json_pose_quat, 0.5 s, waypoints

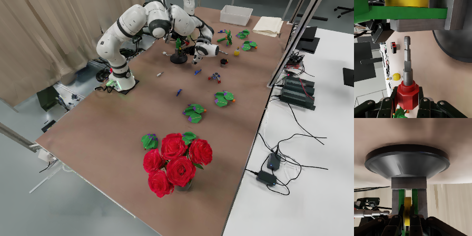R 217 -27 92, -93 14 -33, -15 -99 0, 12. L 204 103 96, 90 12 -42, -43 5 -90, 33. Camera 859 -1159 866, -32 51 -80, 86 50 -3
{"right": {"position": [0.217, -0.027, 0.092], "rotation": [0.042, -0.813, 0.060, 0.578], "gripper": 0.012}, "left": {"position": [0.204, 0.103, 0.096], "rotation": [0.426, -0.603, 0.587, -0.332], "gripper": 0.033}}

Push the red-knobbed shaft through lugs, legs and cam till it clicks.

{"right": {"position": [0.215, -0.027, 0.092], "rotation": [0.041, -0.812, 0.061, 0.579], "gripper": 0.000}, "left": {"gripper": 0.000}}
